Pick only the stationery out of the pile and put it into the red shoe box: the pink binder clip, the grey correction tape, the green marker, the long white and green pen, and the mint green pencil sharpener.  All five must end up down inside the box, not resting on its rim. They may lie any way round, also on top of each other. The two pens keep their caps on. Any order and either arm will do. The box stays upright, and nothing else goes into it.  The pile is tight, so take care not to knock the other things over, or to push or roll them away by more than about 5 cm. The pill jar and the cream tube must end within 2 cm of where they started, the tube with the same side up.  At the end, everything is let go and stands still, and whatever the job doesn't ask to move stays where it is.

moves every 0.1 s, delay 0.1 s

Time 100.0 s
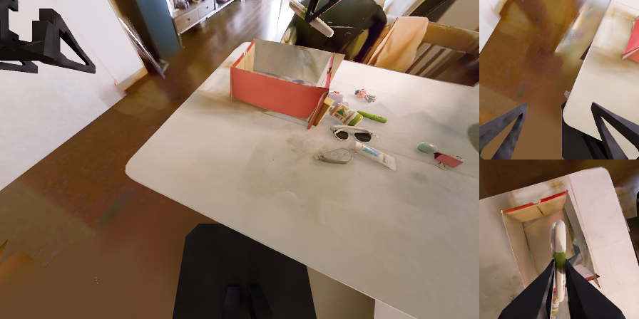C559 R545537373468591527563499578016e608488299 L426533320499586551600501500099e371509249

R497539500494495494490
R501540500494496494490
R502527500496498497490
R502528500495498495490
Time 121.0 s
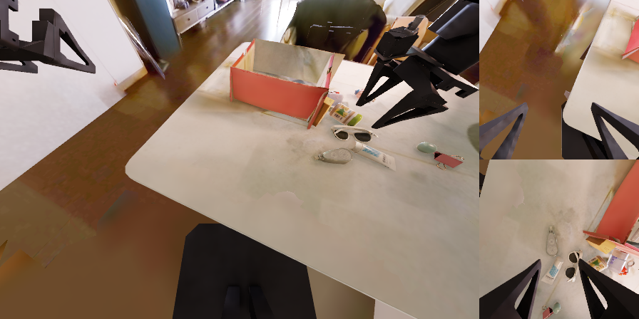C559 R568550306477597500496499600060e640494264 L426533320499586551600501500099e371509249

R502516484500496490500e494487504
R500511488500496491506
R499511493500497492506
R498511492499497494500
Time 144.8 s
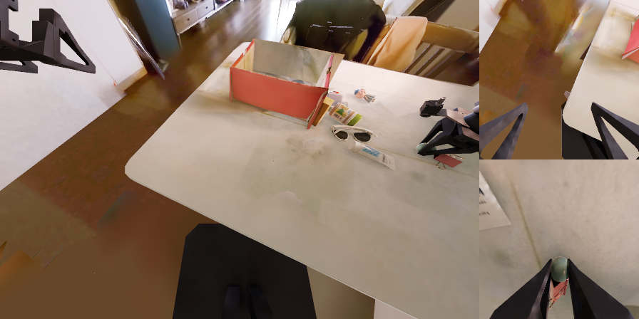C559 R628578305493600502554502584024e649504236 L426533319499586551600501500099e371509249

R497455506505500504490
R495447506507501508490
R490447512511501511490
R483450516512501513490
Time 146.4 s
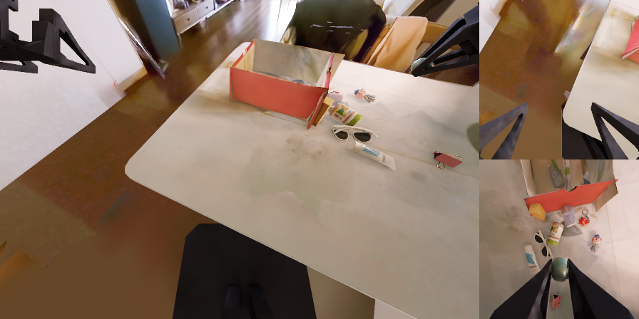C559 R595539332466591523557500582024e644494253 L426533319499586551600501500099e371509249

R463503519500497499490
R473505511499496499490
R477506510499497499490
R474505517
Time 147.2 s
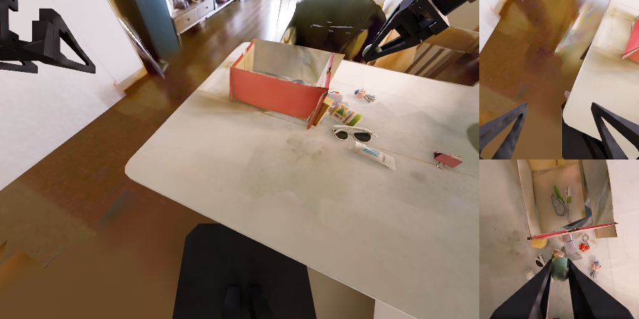C559 R574539346466591523555499584024e633489273 L426533319499586551600501500099e371509249

R467504521e480502532
R475504513e486504523
R478505514500500501490
R476504519501501502490
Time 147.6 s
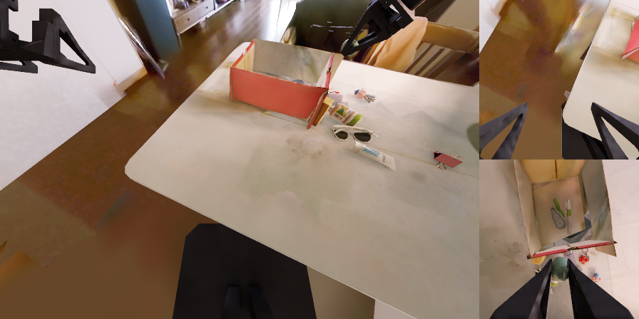C559 R565539351465591523555499584024e628489280 L426533319499586551600501500099e371509249

R467504521501499502490
R476505514
R479506514501499502490
R475506519501500503490
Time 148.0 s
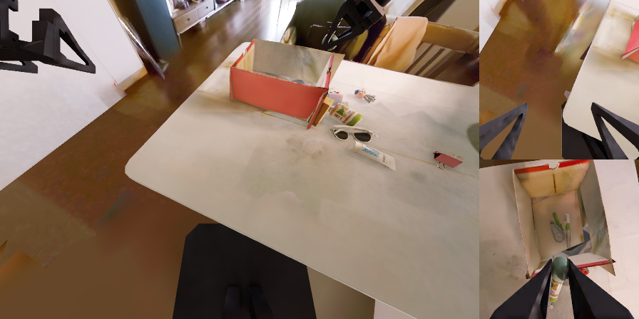C559 R555538358462589525554499584024e621488287 L426533319499586551600501500099e371509249

R468508521501500502490
R475506514e484510519
R479508513501499501490e487513517
R476512519501501504490
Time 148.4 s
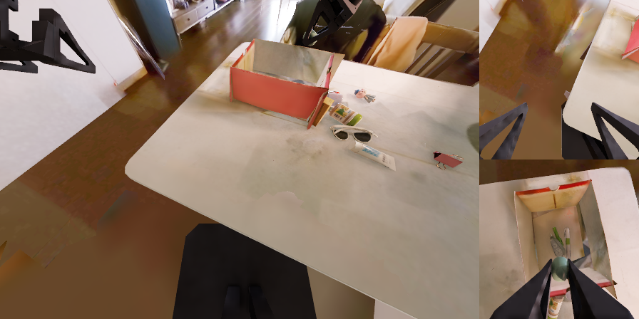C559 R545539365459587527554499584024e615490294 L426533319499586551600501500099e371509249

R469515522501500503490
R477511513
R481514513501500501490
R480518518502501502490
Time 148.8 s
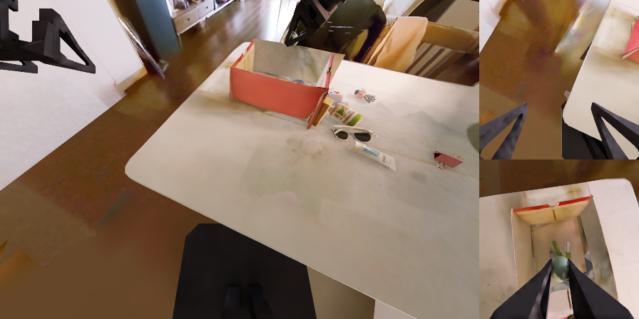C559 R536542372455585529554499584024e607493301 L426533319499586551600501500099e371509249

R473526518500500502490
R478520510
R485523510501500501490
R486527513503500502490e488524511
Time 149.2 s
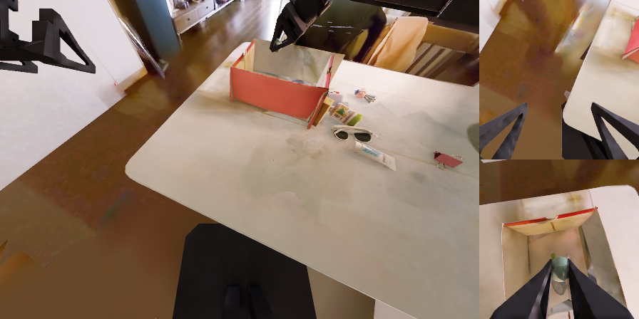C559 R527549379453582532554498584024e600499306 L426533319499586551600501500099e371509249

R482538512500500502490e485530513
R482529505499499503490
R489525503
R495525505502500502490
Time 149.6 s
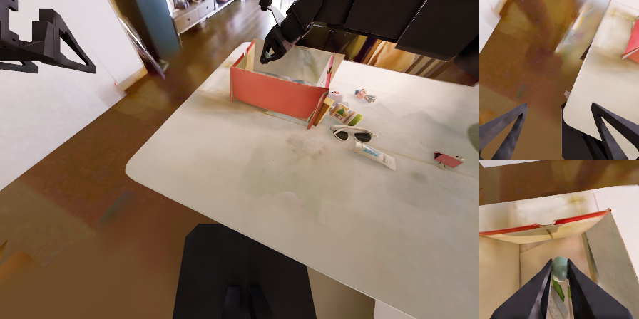C559 R522558381450580532554500584024e597505309 L426533320499586551600501500099e371509249

R495529504
R493532499499499500490
R493522499
R496518499
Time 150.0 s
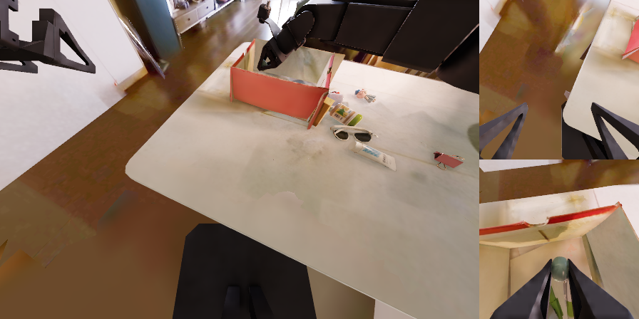C559 R521565383448578534554500584024e596509310 L426533320499586551600501500099e371509249

R498519499499500500490
R498520497
R498520496
R498517497
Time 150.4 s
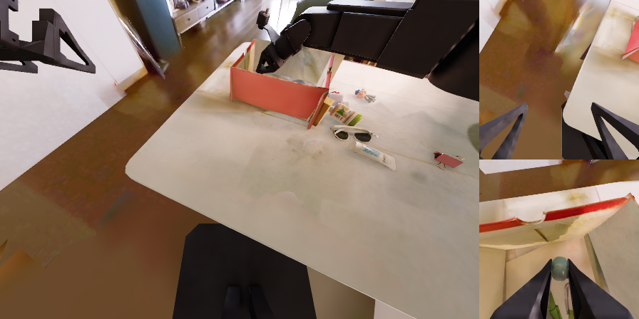C559 R521568383447578534555501584024e595511311 L426533320499586551600501500099e371509249

R498518498
R498518497
R498516496499499498514
R499512496500499498514
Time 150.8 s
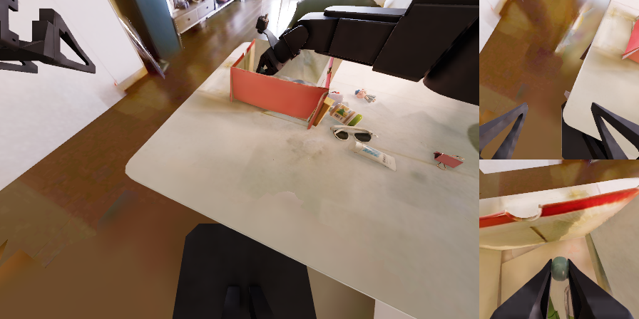C559 R521571384447578534555500584029e595512311 L426533320499586551600501500099e371509249

R498511497500499498513
R498511495
R498511495e500508500
R498510495
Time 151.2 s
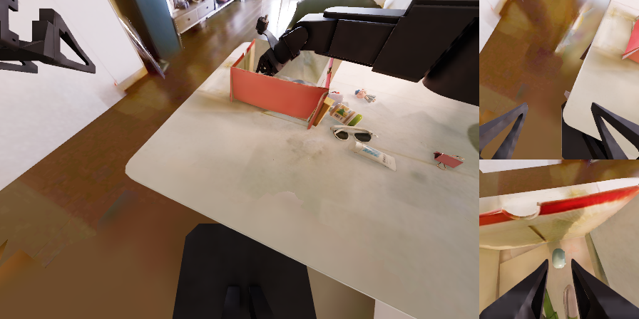C559 R521572384448578535555499584036e595513311 L426533320499586551600501500099e371509249

R496509495
R496506496
R496505497
R496505496
R497505497
R496505496
R496506497
R496505496
R496505496
R496506496
R496506496
R496505496
R496505496
R496505496
R496493496
R496480496
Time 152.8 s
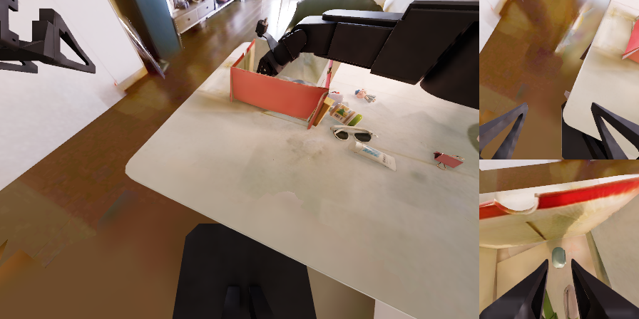C559 R521572384449579534555499583036e595512311 L426533320499586551600501500099e371509249

R499459496499505499500
R501442496499511498500
R511434489501512498500
R520443480500512498500e530478482
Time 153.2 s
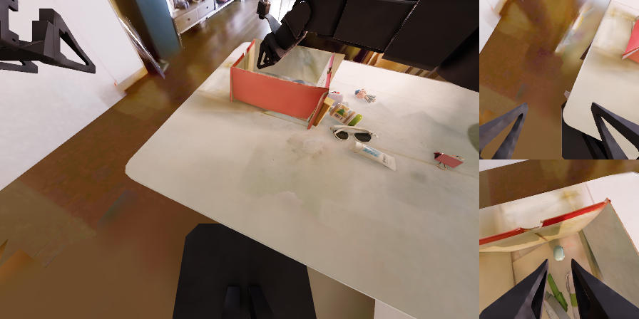C559 R524556383458582538568500573036e599507308 L426533320499586551600501500099e371509249

R525464474499510498500e532489481
R522475475500508499500
R521479475499507498500
R512483483
